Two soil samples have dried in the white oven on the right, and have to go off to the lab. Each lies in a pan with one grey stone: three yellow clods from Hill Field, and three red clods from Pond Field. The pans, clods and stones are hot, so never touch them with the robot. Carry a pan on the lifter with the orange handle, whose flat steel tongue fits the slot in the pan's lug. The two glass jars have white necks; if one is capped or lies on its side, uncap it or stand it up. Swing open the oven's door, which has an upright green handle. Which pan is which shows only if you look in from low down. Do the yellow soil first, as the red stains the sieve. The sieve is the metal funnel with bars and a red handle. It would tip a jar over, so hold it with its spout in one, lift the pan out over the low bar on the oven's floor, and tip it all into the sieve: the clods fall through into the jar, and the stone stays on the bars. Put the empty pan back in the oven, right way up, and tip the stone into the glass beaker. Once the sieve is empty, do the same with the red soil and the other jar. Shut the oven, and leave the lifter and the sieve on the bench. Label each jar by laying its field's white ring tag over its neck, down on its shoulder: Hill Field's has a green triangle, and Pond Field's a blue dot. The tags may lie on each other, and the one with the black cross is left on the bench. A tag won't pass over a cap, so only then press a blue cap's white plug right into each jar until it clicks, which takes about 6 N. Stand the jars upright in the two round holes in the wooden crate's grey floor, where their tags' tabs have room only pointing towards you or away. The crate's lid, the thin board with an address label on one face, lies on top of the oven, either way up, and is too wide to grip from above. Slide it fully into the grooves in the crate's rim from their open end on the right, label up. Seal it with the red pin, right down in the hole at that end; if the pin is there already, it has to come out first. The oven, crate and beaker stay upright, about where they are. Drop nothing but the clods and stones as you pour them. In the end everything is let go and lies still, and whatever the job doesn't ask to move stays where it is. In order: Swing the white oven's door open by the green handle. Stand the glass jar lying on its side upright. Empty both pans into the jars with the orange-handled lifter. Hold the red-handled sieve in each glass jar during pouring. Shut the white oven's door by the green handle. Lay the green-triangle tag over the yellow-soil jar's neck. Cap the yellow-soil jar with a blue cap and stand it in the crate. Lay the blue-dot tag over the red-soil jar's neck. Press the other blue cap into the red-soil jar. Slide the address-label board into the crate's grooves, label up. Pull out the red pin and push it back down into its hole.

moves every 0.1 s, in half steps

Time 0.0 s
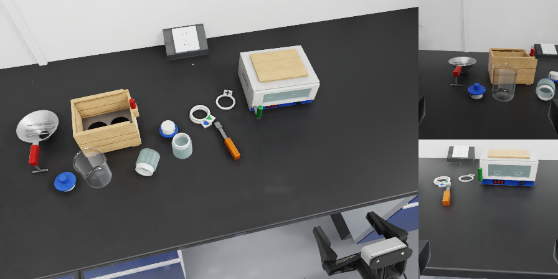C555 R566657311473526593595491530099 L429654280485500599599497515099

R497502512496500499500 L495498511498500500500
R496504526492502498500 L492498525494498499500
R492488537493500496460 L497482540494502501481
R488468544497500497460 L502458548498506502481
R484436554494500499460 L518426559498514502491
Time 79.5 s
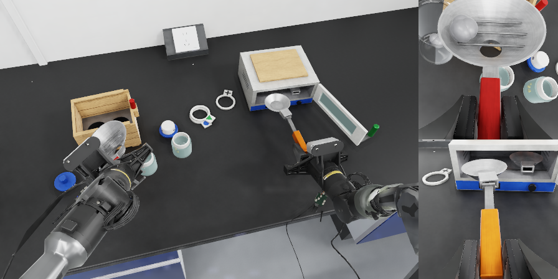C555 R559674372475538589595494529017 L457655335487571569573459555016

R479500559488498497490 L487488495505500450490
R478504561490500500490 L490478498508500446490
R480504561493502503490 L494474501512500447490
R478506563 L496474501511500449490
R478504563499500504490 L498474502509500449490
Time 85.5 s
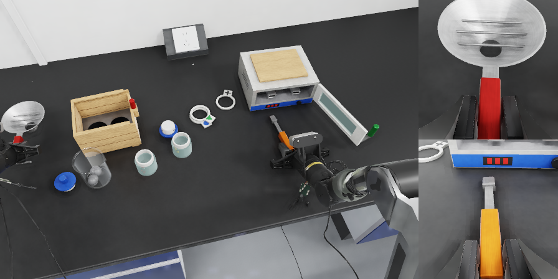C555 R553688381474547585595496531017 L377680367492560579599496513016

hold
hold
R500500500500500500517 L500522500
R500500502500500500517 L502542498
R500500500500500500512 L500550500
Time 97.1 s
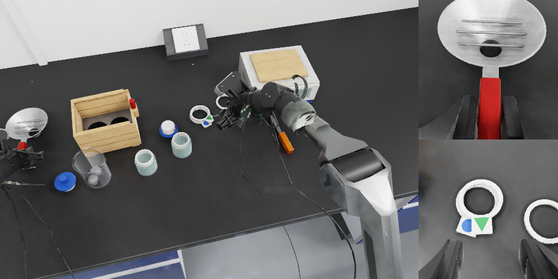C555 R506678398449576541557494582043 L377687367491560579599497514016

R480508496497492505500
R485500493495496505500
R486498491494498507500
R488500491494498507500
R488502491493498505500
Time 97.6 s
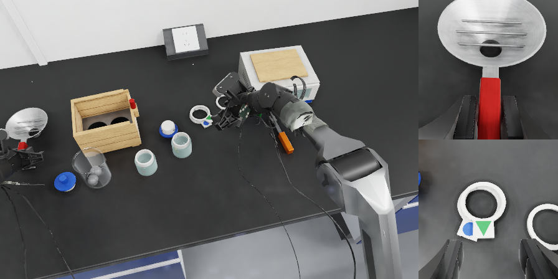C555 R505678398448575541556494583043 L377687367491560579599497514016

R490502492493498505500
R493502492495498503500
R495500495
R497500497
hold
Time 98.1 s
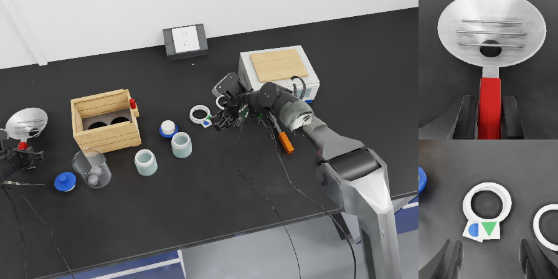C555 R504678397446575539555497583043 L377687367491560579599497514016

hold
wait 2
R492520510502502498500
R483540523505502497500
R473550529
R470550532
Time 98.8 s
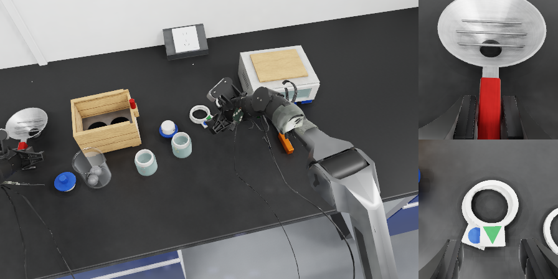C555 R500685399446576538554497584043 L377687367491560579599497514016

R476538527502502500500
R479524520
R489508514
R496500509
R503500507
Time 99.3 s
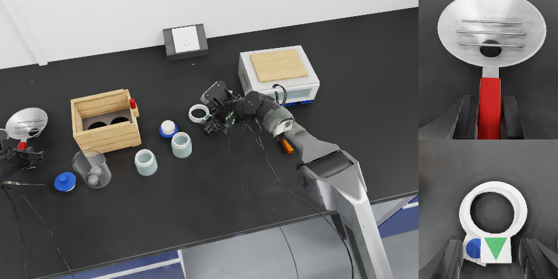C555 R496689402446575538555497584043 L377687367491560579599497514016

R503500505
R503500505
R505500505
R503500503
R503500503
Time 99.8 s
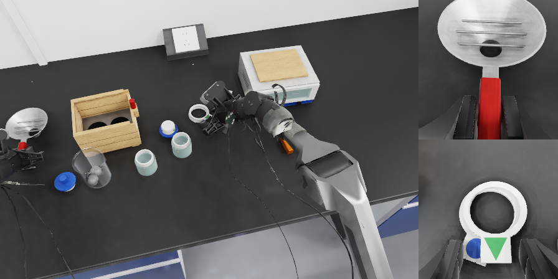C555 R496689402446575538555497584043 L377687367491560579599497514016

R503500503
R503500503
hold
R502500500498500500469
R500500500498500502469
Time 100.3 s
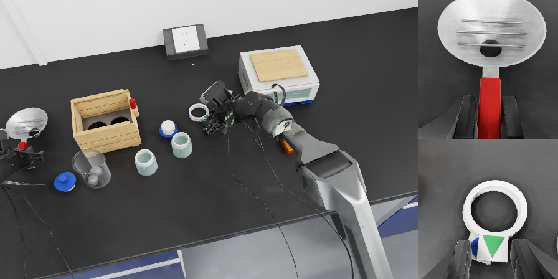C555 R496689402446575539555496584028 L377687367491560579599497514016

R500500500498500502483
R500500500498500502488
R500500500498500502488
R500500498498500500488
hold
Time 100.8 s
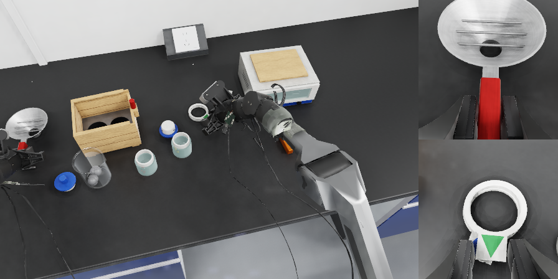C555 R496689402446575539555496583026 L377687367491560579599497514016

hold
hold
hold
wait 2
R500464498
R499428496502502500490
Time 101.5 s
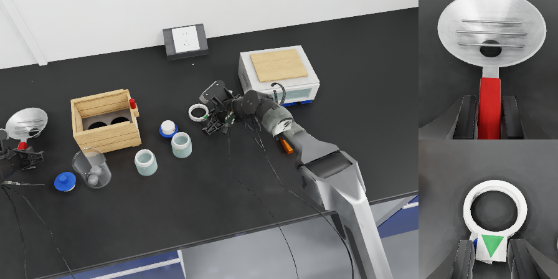C555 R496689401447576537555497584026 L377687367491560579599497514016

R491414476494514499490
R478404458491526496490
R467412446489536495490
R457428433489542494490
R460444432493546494490
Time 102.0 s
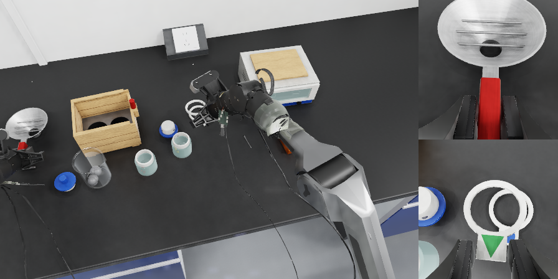C555 R493675395457581539569501572026 L377687367491560579599497514016

R467454435495548495490
R470462440503550497490
R470466442507550495490
R472474443513550497490
R471480445519548498490
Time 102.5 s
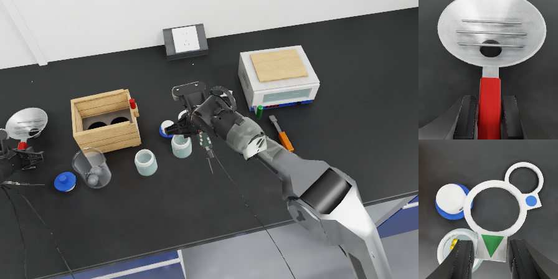C555 R486669381479584550592500539025 L377687367491560579599497514016

R471486445524544501490
R471490446528542502490
R475502454530536503490
R480512459533530501490
R489518477527518498490
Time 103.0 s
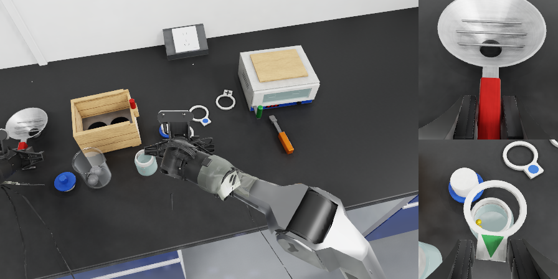C555 R480671369492576564599501511025 L377687367491560579599497514016

R497518497521508496490
R504510511516500491490
R505506513512496490490
R503502513513494488490
R502500511511494488490
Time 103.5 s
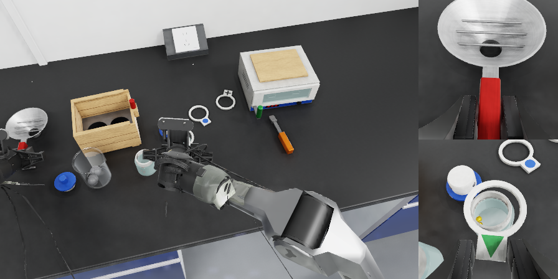C555 R480673369494574567600503506025 L377687367491560579599497514016

R502498511511494488490
R502498511511492488490
R502496511510494490490
R502496509508496493490
R501498504505496495490
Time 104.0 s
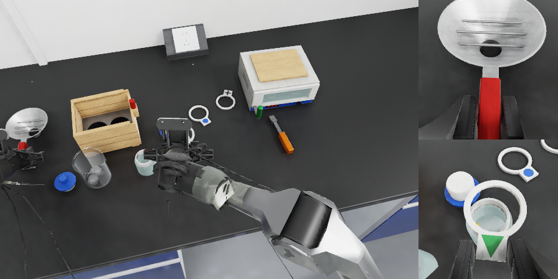C555 R480672370495571570600498509025 L377687367491560579599497514016

hold
hold
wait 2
R498500498500502498490
R497500497501504496490
R493504496501502494490
